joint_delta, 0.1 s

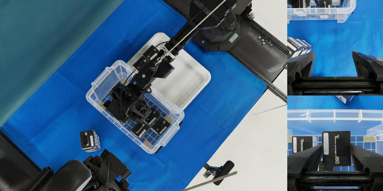R joints -4 18 4 5 38 -8, 28 61 115, 0 50 -86, 100 1 0, 47. L joints -29 -35 30 15 70 -32, -86 213 269, 0 -49 -87, -100 -1 0, 69. Camera -134 134 1230, 13 -15 -98, -75 -66 0

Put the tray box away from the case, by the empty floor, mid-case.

R503520525496470508495 L500500500500500500501
